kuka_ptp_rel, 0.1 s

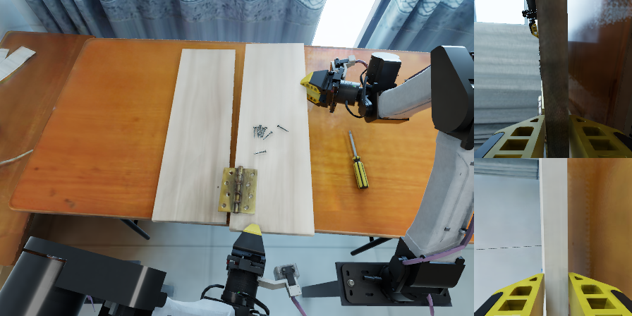R joints -2 130 63 39 -65 61, 474 -176 72, 41 89 -19, -2 -20 -98, 19. L joints -103 120 53 -15 -83 4, 90 -32 67, 96 -24 -13, -14 -3 -99, 19. Camera -32 -1 620, 46 1 -89, 1 -100 0

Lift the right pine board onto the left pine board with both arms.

R: GRIP(15.0)
L: PTP_REL {A1 0.01, A2 0.00, A3 0.05, A4 -0.10, A5 0.01, A6 -0.03}
L: GRIP(0.0)
